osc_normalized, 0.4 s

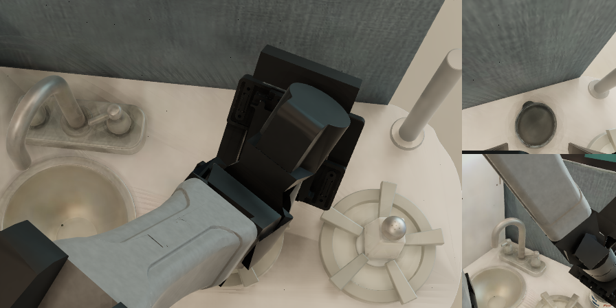R 269 -161 64, 66 -22 -72, -32 -95 -1, 74. Camera 13 -119 823, 32 2 -95, 7 -100 0

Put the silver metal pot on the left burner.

[0.100, -0.026, -0.111, 0.009, 0.009, 0.006, -1.00]
